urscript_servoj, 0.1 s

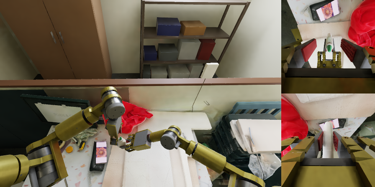R joints -77 99 -148 74 32 -46 -35, 406 101 188, 10 74 -67, -99 14 1, 24. L joints -119 -104 148 -86 -19 113 -147, 407 125 273, -1 1 -100, 99 -14 -1, 63. Torso joints 375. Base. Camera 67 4 983, 70 0 -72, 2 -100 2
servoj([-1.3460, 1.7196, -2.5747, 1.2955, 0.5612, -0.8015, -0.6160]) # right
rq_move(182) # right
servoj([-2.0739, -1.8125, 2.5810, -1.4982, -0.3339, 1.9651, -2.5617]) # left
rq_move(61) # left
set_torso([0.375])
set_base([0.000, 0.000, 0.0000])

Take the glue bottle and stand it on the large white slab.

servoj([-1.3481, 1.7097, -2.5725, 1.3184, 0.5559, -0.8143, -0.6072]) # right
rq_move(197) # right
servoj([-2.0796, -1.8142, 2.5790, -1.5047, -0.3357, 1.9713, -2.5636]) # left
set_base([0.000, 0.000, -0.0010])
